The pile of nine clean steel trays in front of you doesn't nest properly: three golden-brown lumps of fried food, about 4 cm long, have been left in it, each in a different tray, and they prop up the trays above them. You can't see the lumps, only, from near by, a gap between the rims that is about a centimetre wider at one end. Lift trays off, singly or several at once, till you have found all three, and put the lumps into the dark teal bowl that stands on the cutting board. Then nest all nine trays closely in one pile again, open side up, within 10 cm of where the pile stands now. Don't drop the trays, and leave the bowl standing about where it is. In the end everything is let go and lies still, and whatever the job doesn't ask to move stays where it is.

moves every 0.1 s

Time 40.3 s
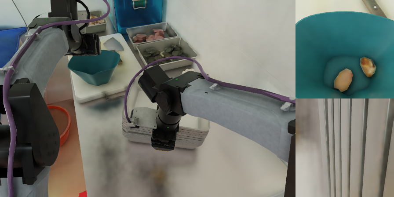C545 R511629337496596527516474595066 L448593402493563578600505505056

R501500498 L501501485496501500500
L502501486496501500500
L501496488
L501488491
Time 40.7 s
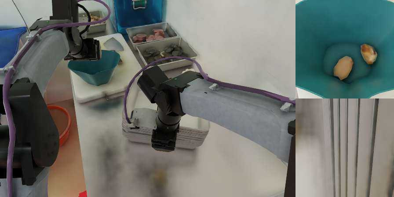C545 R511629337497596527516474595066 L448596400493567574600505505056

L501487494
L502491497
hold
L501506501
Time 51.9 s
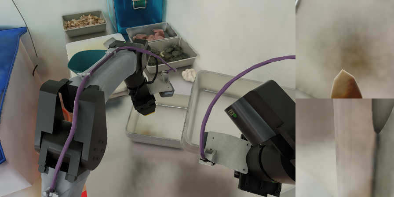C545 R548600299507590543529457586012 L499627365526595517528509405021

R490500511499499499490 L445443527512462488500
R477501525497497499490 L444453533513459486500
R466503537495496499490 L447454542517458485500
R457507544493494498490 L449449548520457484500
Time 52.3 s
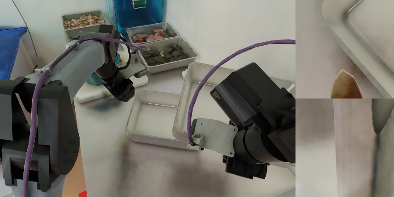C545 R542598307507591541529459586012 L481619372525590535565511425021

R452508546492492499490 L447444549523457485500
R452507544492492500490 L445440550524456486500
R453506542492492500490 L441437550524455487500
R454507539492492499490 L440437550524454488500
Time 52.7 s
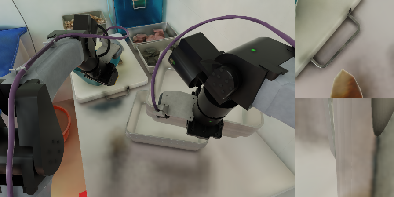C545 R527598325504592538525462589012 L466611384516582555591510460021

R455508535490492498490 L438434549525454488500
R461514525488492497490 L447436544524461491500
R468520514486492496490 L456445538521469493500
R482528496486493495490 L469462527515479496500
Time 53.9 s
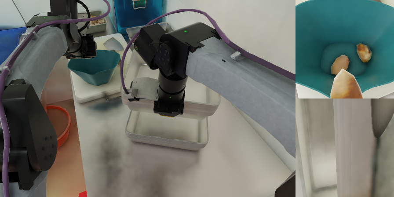C545 R513605340503595532518468593012 L449593398494566575600505504021

R501507485494498498490 L499498502
R502501490496499499490
R503499495
R504498497
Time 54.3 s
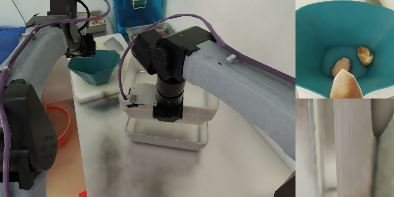C545 R512606337503596528515472595012 L449592399494565575600505504021

R504498498
R503498499
R503498500
R502497500
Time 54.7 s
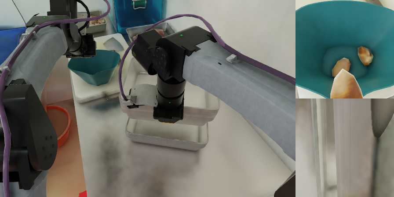C545 R513606336504596527515473595012 L449592399494565575600505504021

R501497501
R501497500
R501497501
R500497501
R500497501
R500497501
R500497501
R500497501
R500505501 L500507504
R501514501 L499513508
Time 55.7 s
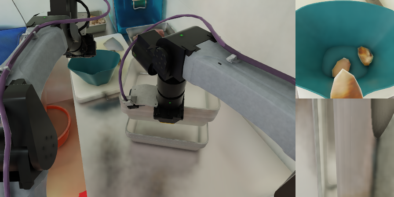C545 R513607336504596527515473595012 L449593399494566575600505504021

R501528502 L498527517498500500500
R501540503 L498537525
R500541505503499502490 L498540529499500500500
R498537509504499503490 L498540529
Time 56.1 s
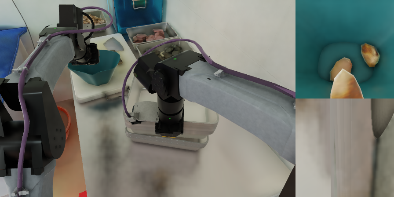C545 R515620333508597522514477596012 L448607406494569572600505504021

R496525512506499505490 L498527523
R495517512507499505490 L499516517
R495514510506499505490 L500508513503500500500
R497513508505500504490 L500505513504500500500
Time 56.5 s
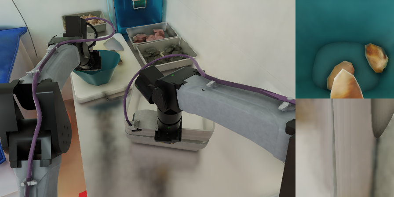C545 R514628334506597524514475596012 L447615410494570571600505504021

R498507507504500503540 L500508512503500500500
R498503506504500503540 L500513509
R499506501501499502540 L500509507502500500514
R502531487489498499520 L500503505502500500511
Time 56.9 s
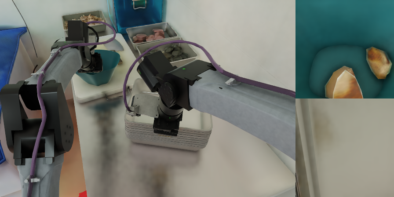C545 R513616342500590544519456588061 L447619412494570572600505504029

R502550481482497496513 L501499504502500500506
R503557477479497495500 L501499503
R504557475478497495500 L501499502
R504556476478497495500 L501499502
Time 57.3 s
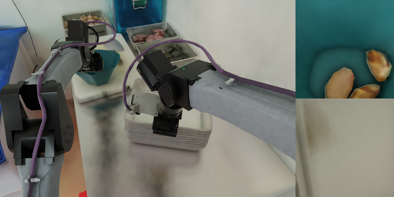C545 R513616343500589545518455588069 L447618413494569572600505504032

R504551476480497496500
R505552473480498496500
R505554469481498496500
R505544465481498495500 L501493497
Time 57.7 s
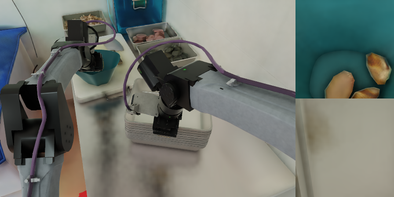C545 R513616343499589546519455587069 L447618413494568573600505504032

R504532463481498496500 L501485493
R504518458480498494500 L501470484500500500506
R505503454480498494500 L502455476501500500506
R506487452481499494500 L502438464502500500516
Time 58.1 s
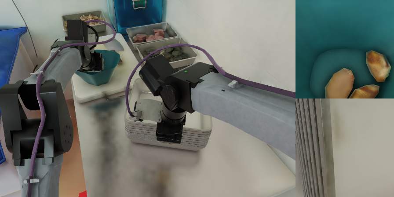C545 R516618337504593537516463591069 L447616411494569572600505504041

R500465460489499498500 L502422454503500500513
R506462462504500500500 L502423457504500500512
R518469457515500500500 L502437463504500500506
R524480458520501499500 L502466472
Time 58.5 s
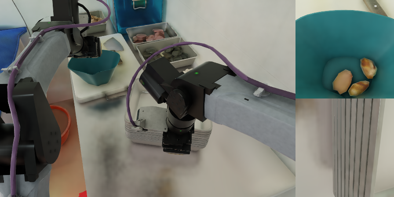C545 R520612324507592539513461591069 L448594404493562578600505505055

R518484476524501501500 L502491478496500500500
R504488497519502503500 L501500483494500500500
R497491506513502503500 L501499484495500500500
R492489508508502504500 L502497485496500500500
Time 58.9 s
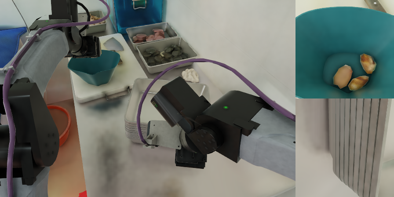C545 R525610321508585552512448584069 L448594402493564577600505505056

R492491504506501504500 L502495486497500500500
R493493501504501503500 L501494488
R493494500503501503500 L501491490
R495495499502501503500 L501488494
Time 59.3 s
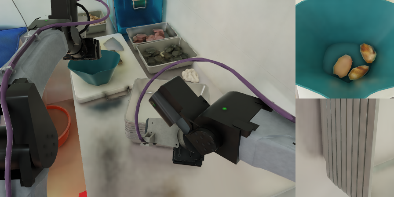C545 R524609322507584554513445583069 L448595399494566574600505504056

R497496499 L501491497
R499496500 L501497500
R499496499 L500503501
R499497499 L500504501
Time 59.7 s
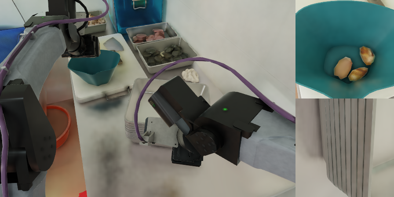C545 R523609322506583555515445582069 L448592398493565575600505504056

R499498500 L500504501
L500503501
L499503501
L499502502
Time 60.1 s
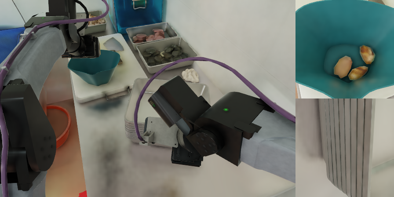C545 R523609321506583555515445582069 L448593398494566575600505504056

L500502502
L500502502
L500502502
L500502502
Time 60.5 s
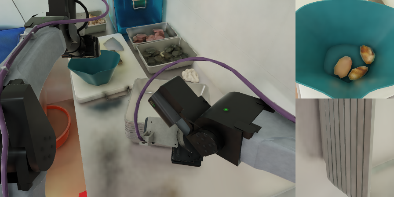C545 R523609321506583555515445582069 L448593398493566575600505504056

L500502501
L499502501
L499502501
L500501501
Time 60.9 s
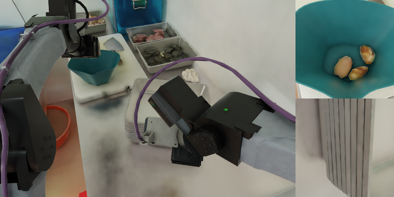C545 R523609321506583555515445582069 L448593398493566575600505505056

L500501501
L500501501
L500501501
hold
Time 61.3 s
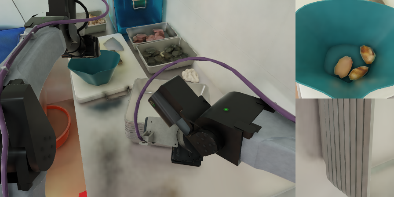C545 R523609321506583555515445582069 L448593398493566575600505505056

done
